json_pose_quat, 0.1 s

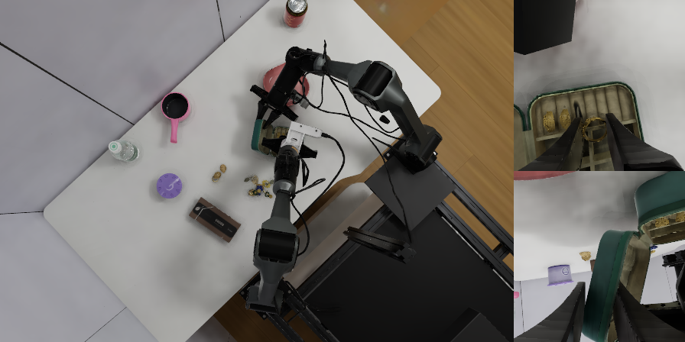R 366 -43 75, -20 82 -54, -98 -13 17, 23. L 272 -70 39, 22 -37 -90, -85 -53 1, 21. Camera 216 134 1436, 4 -5 -100, -69 -72 0
{"right": {"position": [0.366, -0.043, 0.075], "rotation": [0.258, -0.633, 0.606, 0.407], "gripper": 0.023}, "left": {"position": [0.272, -0.070, 0.039], "rotation": [0.110, 0.854, -0.472, 0.190], "gripper": 0.021}}

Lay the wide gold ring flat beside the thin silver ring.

{"right": {"gripper": 0.021}, "left": {"position": [0.281, -0.085, 0.056], "rotation": [0.122, 0.844, -0.473, 0.221], "gripper": 0.014}}
